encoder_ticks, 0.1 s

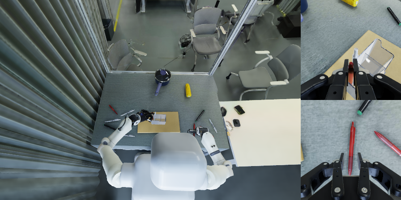R joints -7 -32 24 -94 52 24 71, 347 -312 36, 26 -1 -97, -7 -100 0, 33. L joints -30 27 -46 -89 -40 -9 -39, 458 60 151, 47 -65 -59, -76 -64 9, 10. Camera 2 47 1259, 47 3 -88, 3 -100 -2
1971,1682,2320,982,2635,2322,2859,33,1709,2350,1520,1033,1598,1947,1605,10

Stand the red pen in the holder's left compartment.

1972,1689,2320,992,2636,2328,2853,34,1709,2349,1520,1034,1597,1946,1607,23
